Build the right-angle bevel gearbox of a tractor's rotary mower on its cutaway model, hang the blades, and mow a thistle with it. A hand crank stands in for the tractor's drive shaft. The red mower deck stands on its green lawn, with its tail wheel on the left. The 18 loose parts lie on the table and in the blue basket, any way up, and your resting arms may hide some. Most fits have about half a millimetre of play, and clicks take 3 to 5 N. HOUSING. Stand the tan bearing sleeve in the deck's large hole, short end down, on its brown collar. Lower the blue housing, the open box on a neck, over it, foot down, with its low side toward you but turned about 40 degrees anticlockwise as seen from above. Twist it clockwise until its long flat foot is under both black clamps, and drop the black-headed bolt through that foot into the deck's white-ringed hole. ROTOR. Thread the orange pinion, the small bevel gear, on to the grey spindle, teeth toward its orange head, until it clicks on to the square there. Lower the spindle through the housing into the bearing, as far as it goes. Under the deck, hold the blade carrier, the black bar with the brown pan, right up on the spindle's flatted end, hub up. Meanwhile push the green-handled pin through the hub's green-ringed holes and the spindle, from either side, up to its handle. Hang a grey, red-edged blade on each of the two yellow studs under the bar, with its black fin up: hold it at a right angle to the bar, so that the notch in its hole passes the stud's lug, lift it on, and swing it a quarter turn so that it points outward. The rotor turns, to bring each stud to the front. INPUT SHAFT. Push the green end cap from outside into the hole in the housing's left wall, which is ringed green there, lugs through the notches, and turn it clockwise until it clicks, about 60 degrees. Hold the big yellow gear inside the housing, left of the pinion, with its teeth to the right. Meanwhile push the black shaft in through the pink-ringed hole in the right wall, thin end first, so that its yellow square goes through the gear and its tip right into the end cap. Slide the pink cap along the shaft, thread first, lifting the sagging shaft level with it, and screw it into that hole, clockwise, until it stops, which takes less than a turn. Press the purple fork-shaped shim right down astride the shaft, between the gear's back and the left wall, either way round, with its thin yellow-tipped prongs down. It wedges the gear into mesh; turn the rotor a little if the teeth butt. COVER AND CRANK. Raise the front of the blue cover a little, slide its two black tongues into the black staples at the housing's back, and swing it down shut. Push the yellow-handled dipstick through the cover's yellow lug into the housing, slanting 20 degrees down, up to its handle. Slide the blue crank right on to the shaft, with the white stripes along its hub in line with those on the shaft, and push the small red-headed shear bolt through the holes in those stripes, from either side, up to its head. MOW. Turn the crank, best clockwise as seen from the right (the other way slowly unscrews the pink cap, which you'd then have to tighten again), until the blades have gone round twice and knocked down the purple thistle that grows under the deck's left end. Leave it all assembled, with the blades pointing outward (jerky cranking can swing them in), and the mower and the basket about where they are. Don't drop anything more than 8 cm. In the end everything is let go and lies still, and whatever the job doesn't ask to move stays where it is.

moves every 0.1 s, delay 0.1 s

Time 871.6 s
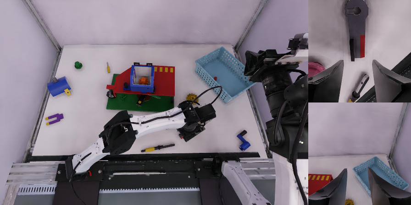C562 R572591339497491600600500503033 L537704312521597513552500415044

L501516500
L501516500
L502514500
L502511500
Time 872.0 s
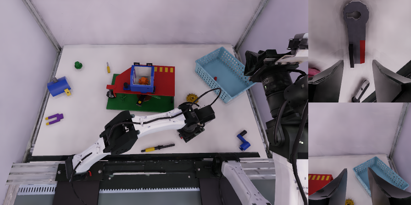C562 R572591338497490599600500503033 L537706312522597513552500415044

L500509500
L499508499
L498508499
L498508499
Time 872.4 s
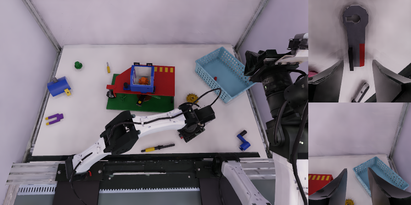C562 R572591338497490599600500503033 L537707313522597513552499415044

L498506499
hold
hold
hold
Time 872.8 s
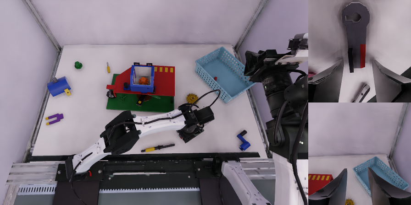C562 R572591338497490599600500503033 L537709312521597513552500415044

L502500500500500500460
L501500500500500500460
L500500501500500500468
L500500500500500500478
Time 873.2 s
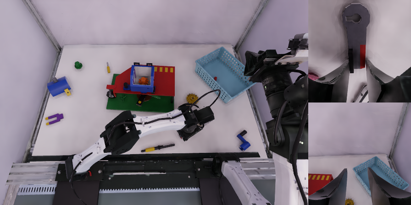C562 R572591338497491600600500503033 L537709312522597513552499415023

L500500500500500500478
L500500499500500500478
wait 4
L497483500500499501490
L494466499
L480456496499492504490
L467447493498486505490
L456447490499479504490
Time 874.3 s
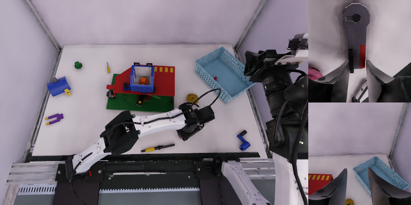C562 R572591338497491600600500503033 L534706311517598512555501417024

L451446489500474502490
L461455493501479500490
L464462495501477499490
L462469495502475499490
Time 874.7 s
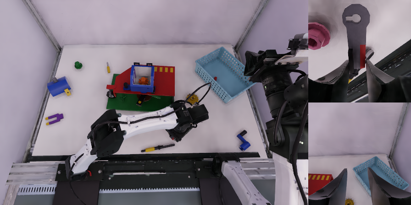C562 R572591338497491600600500503033 L523695308513598515569502428024

L452474493501471501490
L451470493503469499490
L467470498504476497490
L465475499504476497490
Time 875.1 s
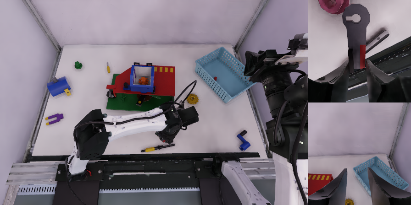C562 R572591338497491600600500503033 L509692304506598517584505446024

L462480499504475498490
L464486499502479500490
L463485501503476499490
L464485504504474498490
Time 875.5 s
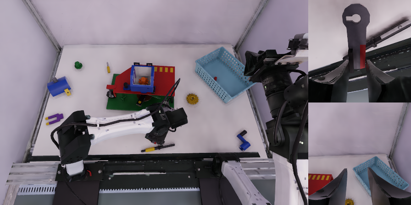C562 R572591338497491600600500503033 L501690302502598519593505463024

L456490503504471499490
L456490506504469499490
L460491508504468498490
L463493510504468499490
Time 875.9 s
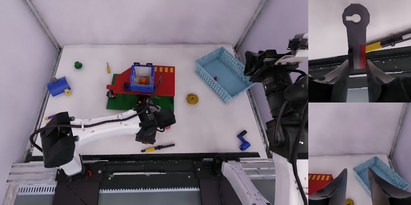C562 R572591338497491600600500503033 L488691302497598521599506487024

L466496511504468499490
L469497513504468499490
L471497514504468498490
L473497516504468498490
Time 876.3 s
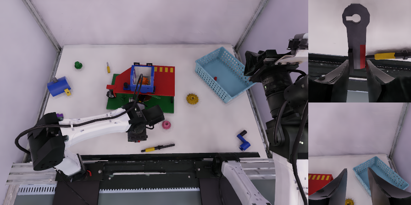C562 R572591338497491600600500503033 L479693304490597520598506516024

L476496518504469498490
L478497519504470498490
L479497519504471498490
L479497519504471499490
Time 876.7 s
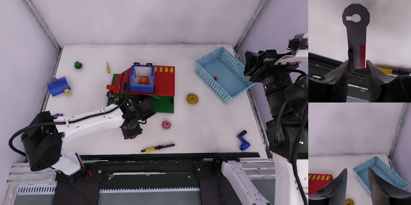C562 R572591338497491600600500503033 L473695309487597519590504543024

L480496518504473499490
L481496518504474499490
L480497516503475499490
L480497514503476499490
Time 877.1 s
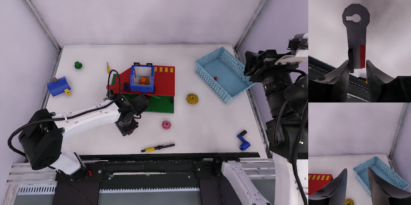C562 R572591338497491600600500503033 L469696314484597517577502564024

L480496513503477500490
L481496512502478500490
L482496511502479500490
L481498510502480500490
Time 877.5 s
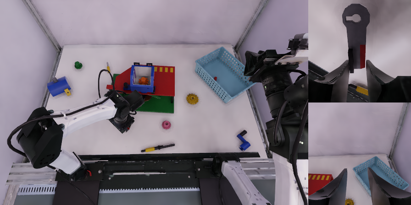C562 R572591338497491600600500503033 L465697318482597515562500578024

L483505507502483501490
L484510506502485501490
L489507504501489501490
L492508503501493501490
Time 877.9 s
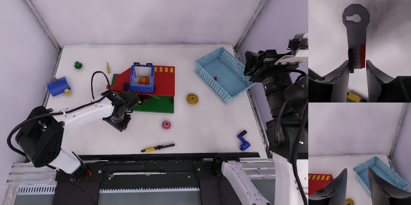C562 R572591338497491600600500503033 L462701319481597513551498586024

L494509502501496501490
L493512500500497502490
L493512499499497503490
L494509500499497503490
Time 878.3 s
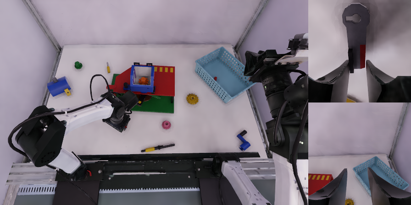C562 R572591338497491600600500503033 L462704320481597514549497587024

L494508500499498503490
L493506499499498503490
L492506499499498503490
L492507498499498503490
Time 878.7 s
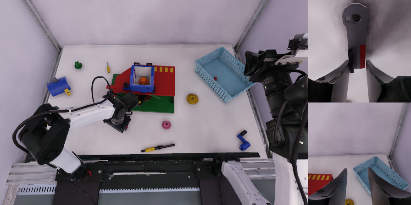C562 R572591338497491600600500503033 L462707320482597515549496587024

L492505498499498503490
L492503498499498503490
L493500499499498503490
L493499499499498503490
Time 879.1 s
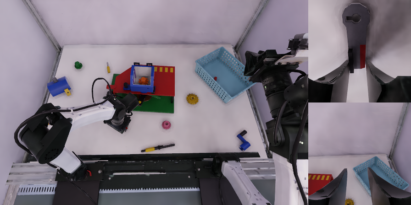C562 R572591338497491600600500503033 L462708320482597515549496587024

L493499499499498503490
L493499499499498503490
L493499499499498503490
L493499498499499503490
L494499498498499503490
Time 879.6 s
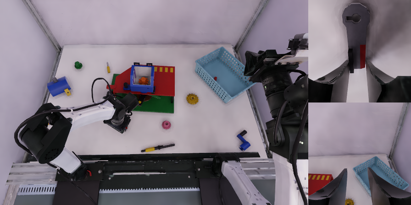C562 R572591338497491600600500503033 L461708321481597515548496588024

L496499497
L497499498
L500498500
L502498502
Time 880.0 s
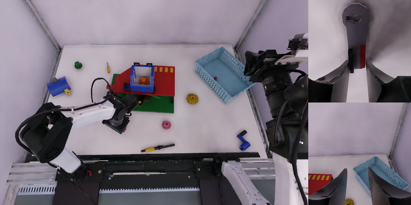C562 R572591338497491600600500503033 L459708319478597512547500588024

L503498503
L503498503
L503498503
L502499502
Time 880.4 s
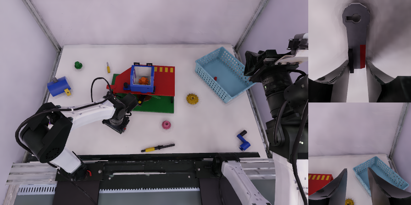C562 R572591338497491600600500503033 L460708320478597513547499588024

L502499501
hold
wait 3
L501500500500500499514
L501500500500500499514
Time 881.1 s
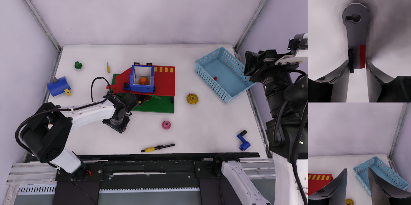C562 R572591338497491600600500503033 L460708320478597513547499588024

L501500499500500499513
hold
hold
hold
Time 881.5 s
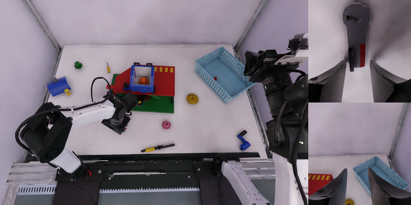C562 R572591338497491600600500503033 L460708320478597513547499588036

hold
L501493498
L503485497500501500500
L502486497
L503486498
L501490498
L500493497
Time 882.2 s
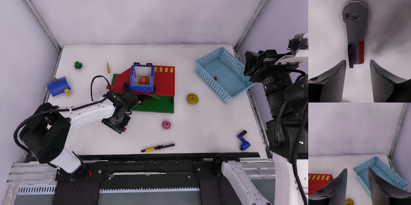C562 R572591338497491600600500503033 L460706320478597512547499588036

L501493498
L502493499
L502494499
L502496499
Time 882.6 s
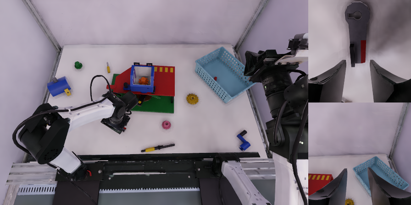C562 R572591338497491600600500503033 L460705320478597513547499588036

L501499498
hold
hold
hold
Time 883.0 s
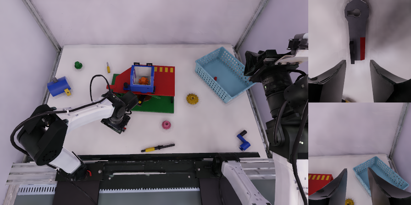C562 R572591338497491600600500503033 L460704320478597513547499588036

hold
R490506510499496502511 L498489505501501499500
R480513519499491504511 L497476510503501497500
R478515523499490505509 L497472511504502497500
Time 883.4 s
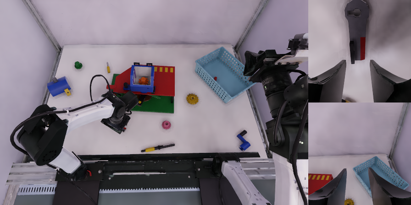C562 R571592339495491599600501505042 L460702320479597514548498588036

R470517526498488505500 L495468518508502495500
R464514526499486504500 L491471522510502494500
R457513525501484504500 L488472526511501494500
R468508519502488503500 L491479523510501495500
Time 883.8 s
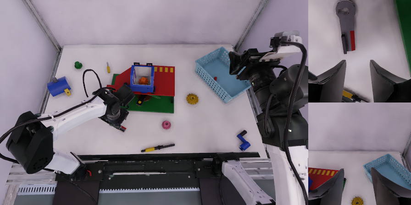C562 R561599346483495598598505517043 L459693324486597522547487587036

R468508516502489503500 L490475524512502495500
R466506514503489503500 L488470526514502495500
R459508513503487503500 L485464529517501494500
R457512513502487502500 L482459530519501493500
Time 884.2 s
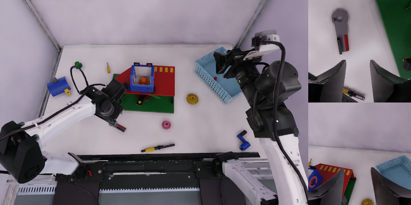C562 R551604350472496596596507529043 L455685328491595531546477586036

R457513512502487502500 L481457529520502494500
R458512509502487502500 L481459528519502494500
R457512506502487503500 L480460525519505495500
R456512503502487504500 L481460524519507494500
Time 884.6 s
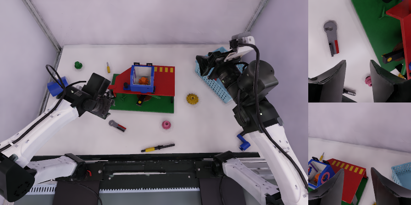C562 R539611353460498592591508540043 L448674333496589545543461581036

R454514501502486504500 L481459522519509494500
R466509500502490504500 L489470519515509496500
R467509498502490504500 L492474517514512497500
R465510496501490504500 L494476516514514497500
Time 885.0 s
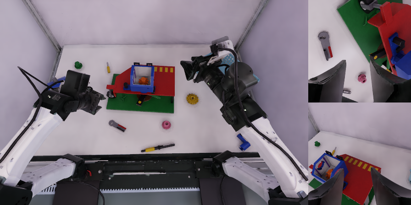C562 R528618354450500587586510550043 L442665335502583556544449574036

R458512493502488504500 L490472516516515497500
R466510495501490503500 L493475515515513497500
R467514495500491503500 L497477513515515498500
R467512493501491503500 L499481513514517499500
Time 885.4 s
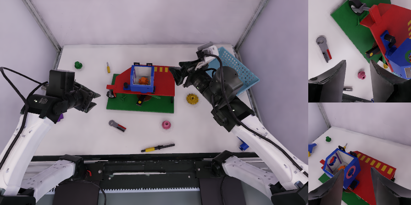C562 R518623352442500581581512558043 L438659336509577563549441565036

R460516489501488503500 L496481513515518499500
R468513492500491503500 L497483513514515499500
R469515491500491502500 L498483512515516500500
R468514489501491503500 L499483511516517501500
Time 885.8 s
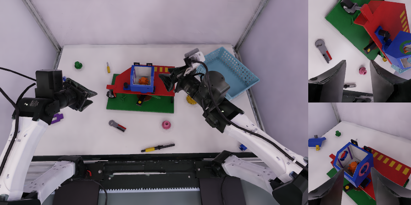C562 R508630349434502575575513565043 L436655336518572567554436555036

R462518485500490503500 L497482511518518501500
R470515489500492502500 L497485511516515501500
R472515489500493502500 L498486510516515502500
R472514488501493502500 L498487510517516503500
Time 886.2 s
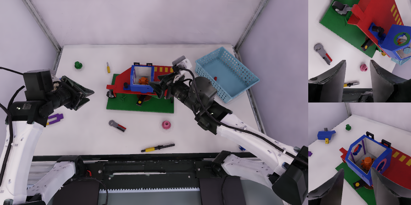C562 R499637345428504569569514571043 L434651336525565571559431542036

R466520483500491502500 L496486510519516503500
R472517487500493502500 L496487511517513503500
R475518487500494501500 L497486512518514503500
R475517487501494501500 L497485513519514504500
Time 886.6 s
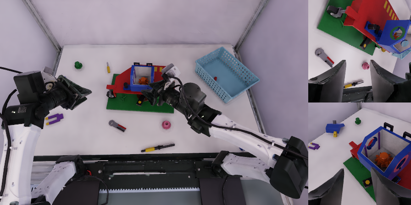C562 R491644340422506562563515577043 L433648336531559575564429530036

R470521483501493501500 L494484513521514504500
R476518487501494501500 L496486512518512504500
R478521487500495500500 L496485512520512505500
R478520487501496500500 L496485514521513506500
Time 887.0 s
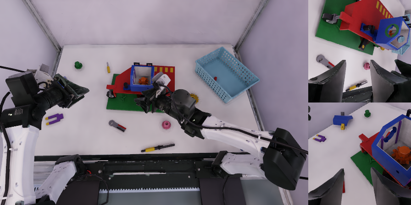C562 R484653335418509556557515581043 L431646336536551578567428517036

R473524484501495500500 L493484515522513506500
R479521486501496499500 L495486514519511505500
R482524489502497498500 L495486514520511506500
R483523491503498498500 L495487514521511507500
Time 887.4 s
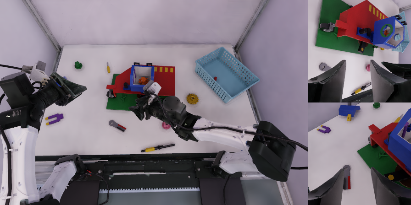C562 R477661331415513551553515584043 L430643338540543581570428503036

R478528489504498497500 L492487515523511507500
R482525491503498497500 L493487513520510507500
R485526492504499497500 L493486514522510507500
R486525493505499497500 L494486514523511508500
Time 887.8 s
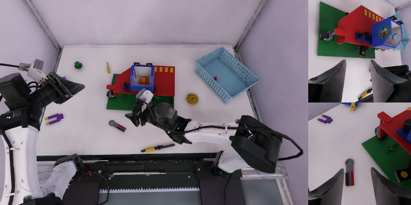C562 R472672327414518548551513585043 L428641340544534583572431491036

R484530492505499496500 L492487515524511509500
R484538488505498494500 L491487516526511510500
R486538487505498494500 L490487518528512511500
R489528490506499496500 L491490517525511510500
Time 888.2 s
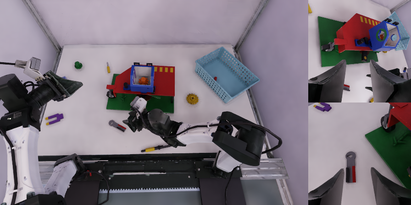C562 R468684323415524546549508587043 L426639342548523585574438475036

R490525490506499496500 L491492517526512511500
R491523491506499497500 L492493517529512512500
R493523490506499497500 L494497517532514513500
R494523490505499496500 L497500516533515514500
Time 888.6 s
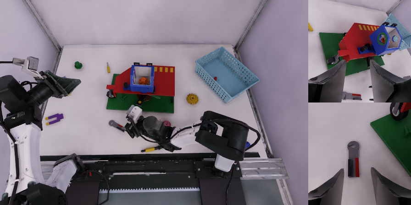C562 R465694320415528545547504588043 L424639346554511584575448458036

R496513494505499498500 L502502511534516514500
R497502498505500500500 L506503505535516514500
R498496500504500502500 L509504496534515514500
R498495500504500502500 L510503491531513514500
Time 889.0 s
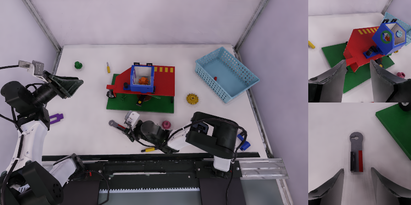C562 R465698318415530544547501588043 L425644350564497577571465439036

R498496500503500501500 L511501488528511514500
R499498499 L508498489523508512500
L507499489518506510500
L505503490514505508500
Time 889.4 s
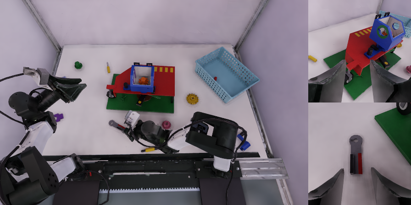C562 R464697319415528545547500588043 L428644347572489569567485428036

L505506491511504507500
L504509492509504506500
L504510492508503505500
L503510492508503505500
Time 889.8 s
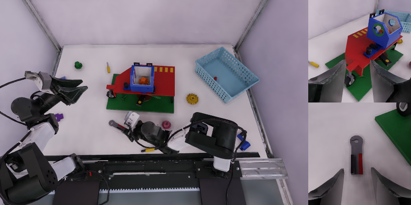C562 R464697318415527545547499588043 L430645345575487565565494424036

L502509493506502504500
L501506495505501503500
L500505497503500502500
L499506498
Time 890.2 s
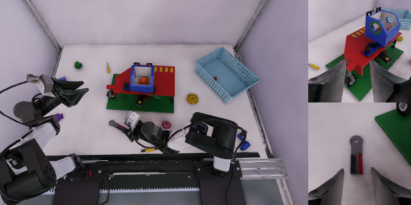C562 R464697318415527545547499588043 L430645344576487563564498423036

L499506498
L499506498
L499506499
L499504500
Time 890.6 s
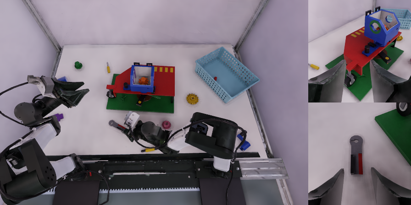C562 R464697318415527545547499588043 L431646343576487563564499423036

L499502500
hold
hold
hold
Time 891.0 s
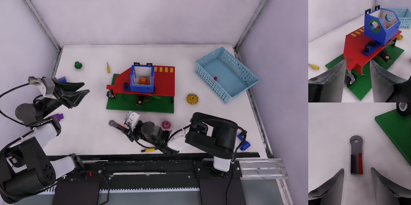C562 R464697318415527545547499588043 L431647343577487563563500423036

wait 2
R493500504499501502500
R486499508498501504500
R482505510498501504500
R478502512499501505500
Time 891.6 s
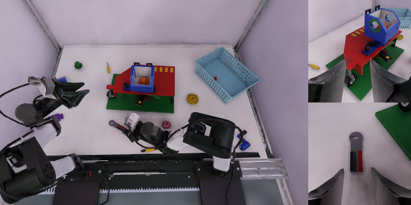C562 R464702318416531545547499588043 L431647343577487563563500423036

R478498513500501506500
R482492510500501507500
R484490509501500506500
R484489509502500506500
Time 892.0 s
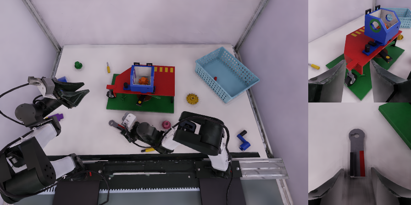C562 R461706319416532545547500588043 L431647343577487563564500423036

R483491509502500506500
R484492509502500505500
R486492509502500505500
R487495508501500503500
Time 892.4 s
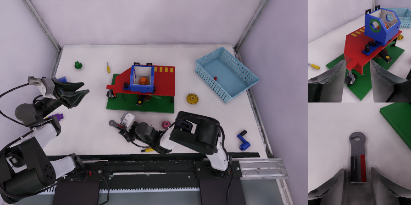C562 R459706320416530545547500588043 L431647343577487563564500423036

R487497508
R489497508
R492497506
R494498505
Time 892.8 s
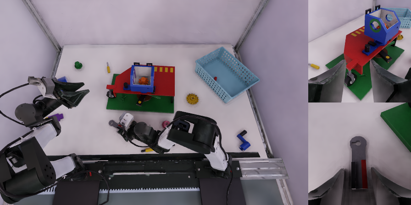C562 R457706321415528545547500588043 L430647343576487563564499423036

R494498505
R494497505
R494497505
R496498505
R498498504
